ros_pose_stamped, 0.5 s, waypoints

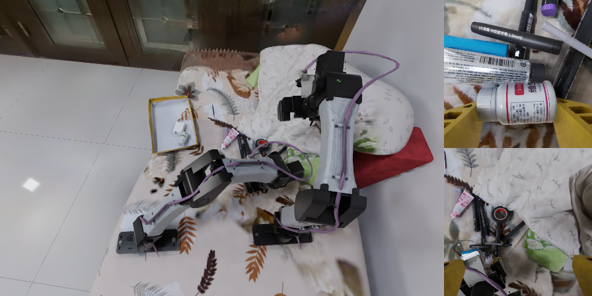R 283 -275 317, 48 -1 -88, -1 -100 0, 94. L 203 -164 25, 42 16 -89, 34 -94 -1, 58. Camera -179 -8 868, 54 -3 -84, -5 -100 0
right_pose: {position: {x: 0.2832, y: -0.2753, z: 0.3174}, orientation: {x: 0.969, y: -0.005, z: 0.245, w: 0.001}}
right_gripper: {position: 0.0944}
left_pose: {position: {x: 0.2029, y: -0.1637, z: 0.0254}, orientation: {x: -0.959, y: -0.166, z: -0.226, w: 0.044}}
left_gripper: {position: 0.0580}

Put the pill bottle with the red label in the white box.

right_pose: {position: {x: 0.2831, y: -0.2753, z: 0.3174}, orientation: {x: 0.969, y: -0.005, z: 0.245, w: 0.001}}
left_pose: {position: {x: 0.1975, y: -0.1611, z: 0.0335}, orientation: {x: -0.959, y: -0.167, z: -0.223, w: 0.046}}
left_gripper: {position: 0.0531}
